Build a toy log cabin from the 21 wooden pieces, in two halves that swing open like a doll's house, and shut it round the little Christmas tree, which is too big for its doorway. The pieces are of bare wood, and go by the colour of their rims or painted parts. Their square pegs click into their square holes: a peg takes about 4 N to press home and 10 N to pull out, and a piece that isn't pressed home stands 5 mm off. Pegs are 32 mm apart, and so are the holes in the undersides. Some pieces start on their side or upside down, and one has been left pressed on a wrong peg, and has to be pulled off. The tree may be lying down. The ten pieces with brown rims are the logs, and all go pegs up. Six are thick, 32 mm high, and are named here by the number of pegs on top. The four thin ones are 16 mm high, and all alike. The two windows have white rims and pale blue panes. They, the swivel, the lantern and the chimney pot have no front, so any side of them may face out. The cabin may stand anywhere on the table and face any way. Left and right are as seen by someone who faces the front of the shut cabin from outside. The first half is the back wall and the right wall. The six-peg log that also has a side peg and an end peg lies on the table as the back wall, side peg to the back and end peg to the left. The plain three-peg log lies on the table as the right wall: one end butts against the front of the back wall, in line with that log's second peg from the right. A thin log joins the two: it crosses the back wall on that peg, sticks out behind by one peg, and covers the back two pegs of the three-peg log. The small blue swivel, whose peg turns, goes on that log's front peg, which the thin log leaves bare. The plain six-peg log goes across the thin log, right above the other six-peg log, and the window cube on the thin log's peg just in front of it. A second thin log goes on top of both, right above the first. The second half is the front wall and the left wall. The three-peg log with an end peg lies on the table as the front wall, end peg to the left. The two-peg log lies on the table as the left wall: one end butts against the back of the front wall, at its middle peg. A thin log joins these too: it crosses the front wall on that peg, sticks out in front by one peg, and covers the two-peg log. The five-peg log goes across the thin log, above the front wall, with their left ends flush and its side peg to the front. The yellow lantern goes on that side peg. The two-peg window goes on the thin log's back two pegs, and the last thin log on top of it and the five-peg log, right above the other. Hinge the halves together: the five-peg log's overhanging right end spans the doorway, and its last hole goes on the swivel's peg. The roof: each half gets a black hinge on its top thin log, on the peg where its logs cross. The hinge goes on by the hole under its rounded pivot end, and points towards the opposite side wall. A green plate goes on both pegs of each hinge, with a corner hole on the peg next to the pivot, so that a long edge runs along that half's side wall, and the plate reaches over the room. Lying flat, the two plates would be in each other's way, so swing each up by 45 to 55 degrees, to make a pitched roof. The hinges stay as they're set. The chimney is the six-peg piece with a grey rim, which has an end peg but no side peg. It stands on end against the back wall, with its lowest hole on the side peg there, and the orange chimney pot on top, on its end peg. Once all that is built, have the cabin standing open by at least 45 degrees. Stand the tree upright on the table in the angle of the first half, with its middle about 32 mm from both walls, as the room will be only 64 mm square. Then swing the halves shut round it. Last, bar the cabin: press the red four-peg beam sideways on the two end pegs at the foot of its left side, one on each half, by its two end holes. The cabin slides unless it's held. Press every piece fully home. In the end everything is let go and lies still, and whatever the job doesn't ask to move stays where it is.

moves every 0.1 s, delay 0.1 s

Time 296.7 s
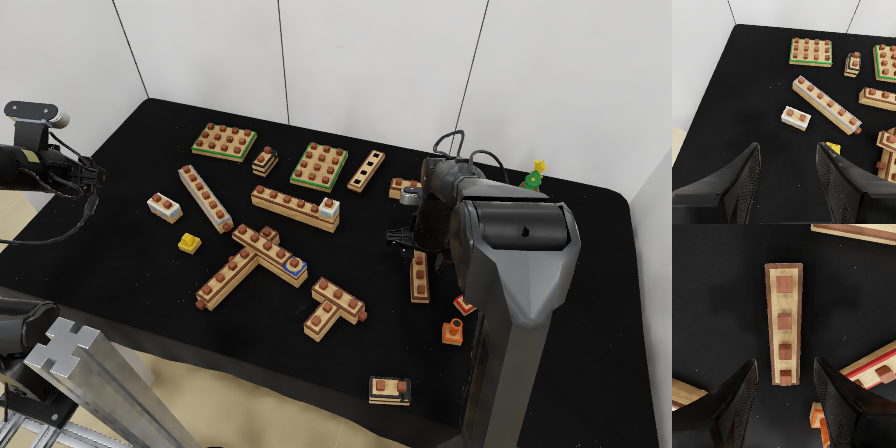C551 R538674368499600500600501493047 L401632382509574566599502485048

hold
R501508501
R501515501501500499500
R501518501
R501515501
R501512501
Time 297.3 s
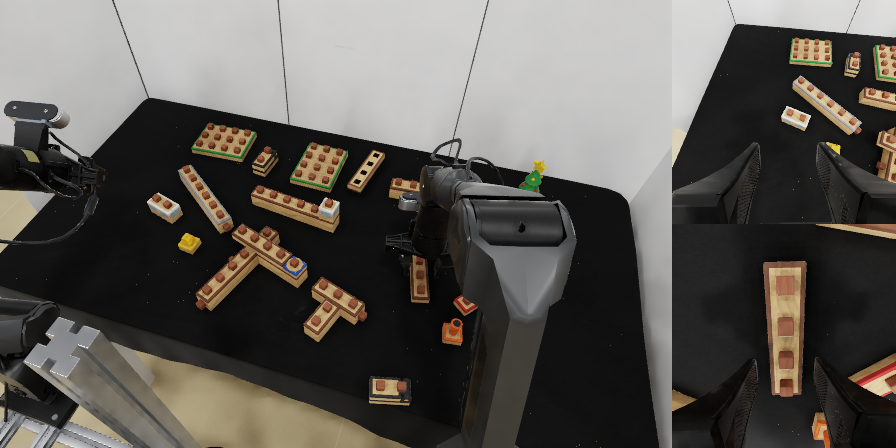C551 R538679368499600500600501493047 L401632382509574566599502485048

R501510501
R501509501
R501509501
R501508500
R502507500
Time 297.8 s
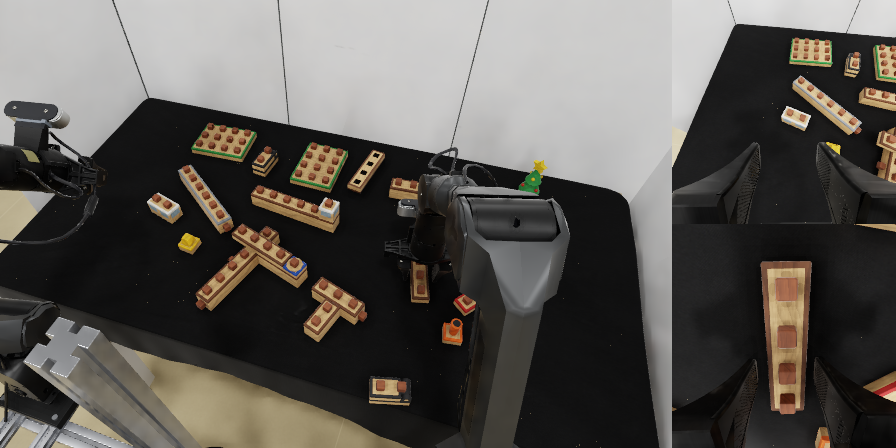C551 R538683368499600501600501493047 L401632382509574566599502485048

R502506500
R502504500
R502502500
R502501500500500499460
R502500500500500499460
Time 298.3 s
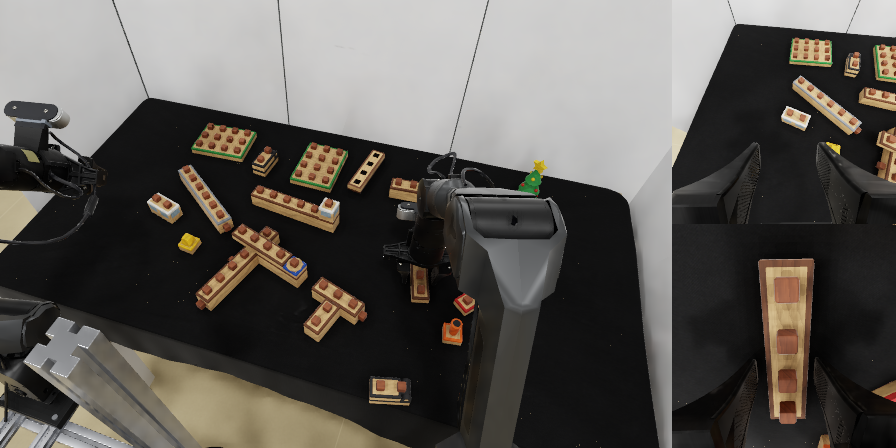C551 R538685368499600501600501493033 L401632382509574566599502485048

R501500500500500499467
R501500500500500499470
R501500500500500499470
R501500500500500499470
hold
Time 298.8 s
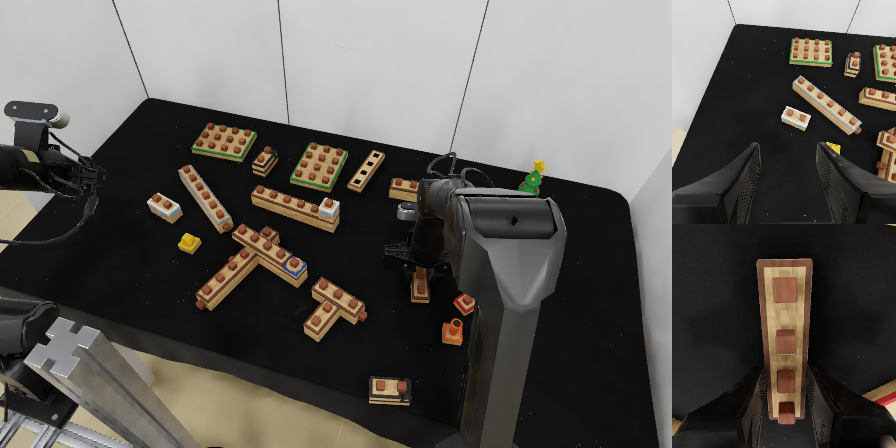C551 R539685368500600501600500493031 L401632382509574566599502485048

hold
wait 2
R500490500
R500480501
R492465499500503501490
R483452499500506501490
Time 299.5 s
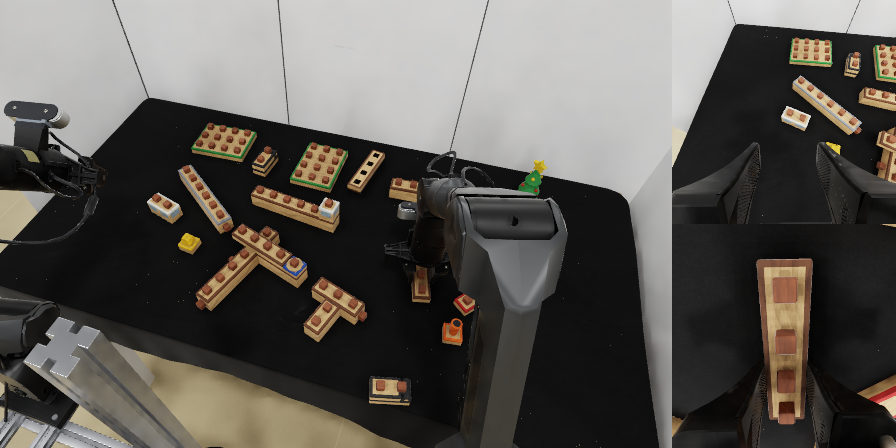C551 R538680368501600500600499491031 L401632382509574566599502485048

R470457496501509501490
R461468493501512502490
R458479491501513502490
R457484487500514502490
R457486483499515502490
